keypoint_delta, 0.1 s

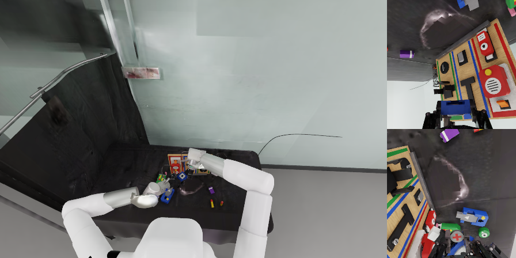R -14 962 513, -14 98 10, -18 8 -98, 21. L -72 973 496, 47 64 61, -70 -14 70, 46. Camera 1186, 1 74 68, 100 -1 0

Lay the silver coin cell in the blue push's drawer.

R494479503492502478529501509 L501501499510502490490498509
